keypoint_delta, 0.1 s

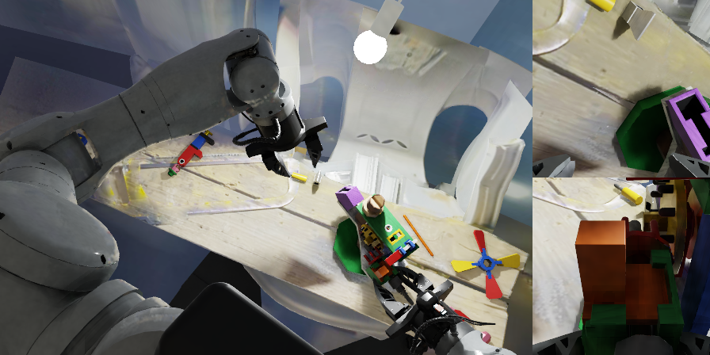R 233 894 105, -50 51 70, 81 -1 59, 36. L 66 811 301, 35 88 -32, 92 -26 28, 46. Camera 972, 0 94 33, 100 0 0

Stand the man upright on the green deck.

R500500500529500521471500479 L444511501495508519502513544
